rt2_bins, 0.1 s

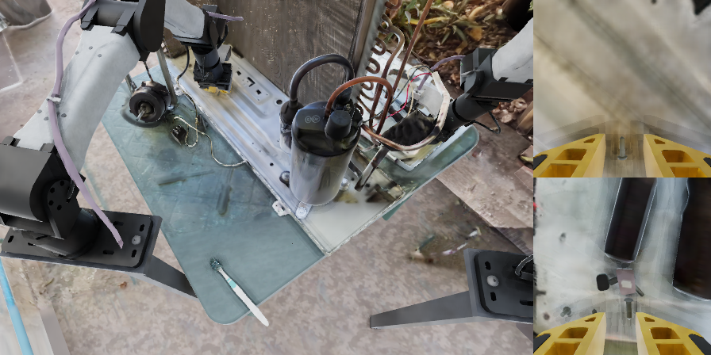R 410 -279 35, 19 26 -95, 79 -62 -1, 18. L 522 272 28, 19 4 -98, -1 -100 -4, 23. Camera -89 7 722, 44 12 -89, 13 -99 -7

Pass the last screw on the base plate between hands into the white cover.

0 128 128 128 128 128 128 204 128 128 128 128 128 128 196
